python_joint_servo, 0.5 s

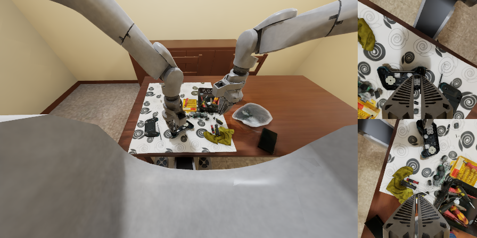R joints 36 -58 -131 -127 23 -39 62, 167 -211 124, 0 0 -100, 94 34 0, 4. L joints -37 18 141 -123 -30 18 -39, 108 58 47, 0 0 -100, -50 87 0, 18. Base. Head 0 51. Camera -238 25 560, 64 1 -77, 0 -100 -1
right.servo_j([0.620, -1.006, -2.284, -2.213, 0.393, -0.689, 1.086])
right.gripper.move(0.004)
left.servo_j([-0.638, 0.312, 2.453, -2.145, -0.522, 0.318, -0.684])
left.gripper.move(0.018)
base.move(0.000, 0.000, 0.000)
head.move(0.000, 0.885)

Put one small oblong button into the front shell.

right.gripper.move(0.005)
left.servo_j([-0.628, 0.307, 2.456, -2.142, -0.516, 0.318, -0.676])
left.gripper.move(0.012)
head.move(0.000, 0.884)
